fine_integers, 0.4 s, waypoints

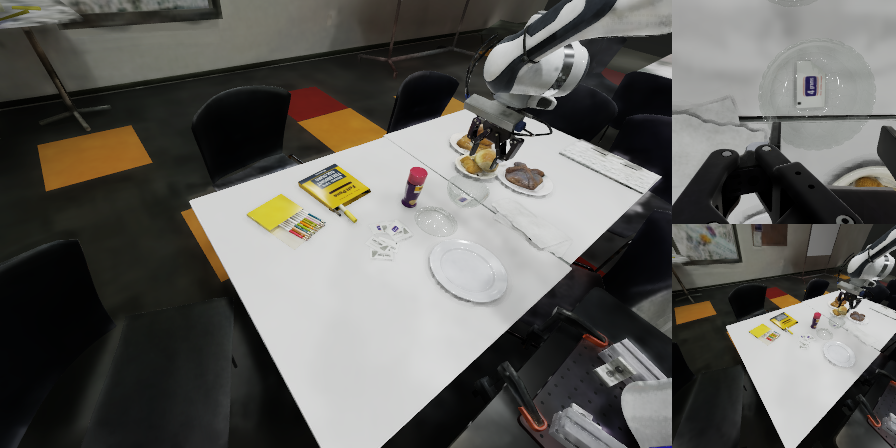R 578 -260 154, 0 0 -100, 100 -7 0, 70. Camera 248 525 611, 54 -45 -72, -58 -81 7
57781,-26000,15377,-22929,-21467,39,6998

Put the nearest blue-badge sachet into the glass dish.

done
